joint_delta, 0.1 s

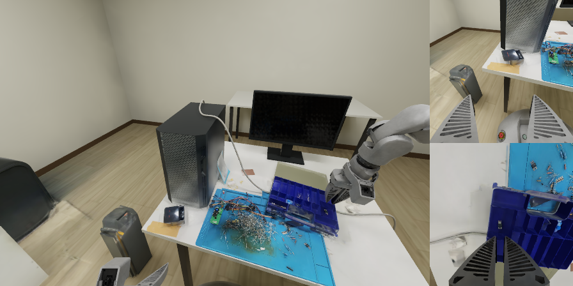R joints 57 -71 -153 -94 -41 38 31, 372 -436 101, 27 -1 -96, 26 96 6, 15. L joints 143 0 1 -158 1 35 1, 147 233 67, 76 2 -65, 2 -100 -1, 119. Base. Camera -115 24 641, 87 0 -50, 0 -100 0

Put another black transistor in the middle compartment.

R500500499500500502500499 B500500500
